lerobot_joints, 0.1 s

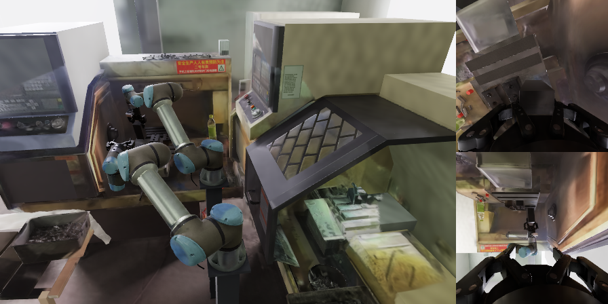R joints 214 -20 57 -218 -125 0, -507 499 515, 1 100 0, -100 1 0, 88. L joints 210 -39 56 -115 -100 51, -489 963 409, 8 20 -98, -93 36 0, 64. Camera -108 -1063 1223, 13 88 -47, 99 -14 0
{"right_j1.pos": 214.4, "right_j2.pos": -19.8, "right_j3.pos": 56.8, "right_j4.pos": -217.7, "right_j5.pos": -125.2, "right_j6.pos": 0.4, "right_grip.pos": 100, "left_j1.pos": 209.8, "left_j2.pos": -39.2, "left_j3.pos": 56.4, "left_j4.pos": -114.8, "left_j5.pos": -100.1, "left_j6.pos": 50.5, "left_grip.pos": 73}

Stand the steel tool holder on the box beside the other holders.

{"right_j1.pos": 214.4, "right_j2.pos": -19.8, "right_j3.pos": 56.8, "right_j4.pos": -217.7, "right_j5.pos": -125.2, "right_j6.pos": 0.4, "right_grip.pos": 100, "left_j1.pos": 209.3, "left_j2.pos": -37.7, "left_j3.pos": 54.6, "left_j4.pos": -116.4, "left_j5.pos": -100.0, "left_j6.pos": 46.0, "left_grip.pos": 28}
